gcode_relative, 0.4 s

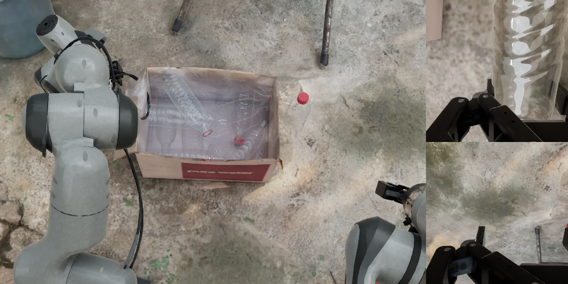R 345 -341 414, 48 0 -88, 2 100 1, 88. L 604 482 43, 11 -28 -95, -38 88 -30, 63. Camera -99 -41 1469, 39 11 -92, 27 -96 0

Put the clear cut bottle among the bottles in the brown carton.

T2 G91 G1 X-0.6 Y2.0 Z7.5 A0.0 B0.0 C0.0 S23.3
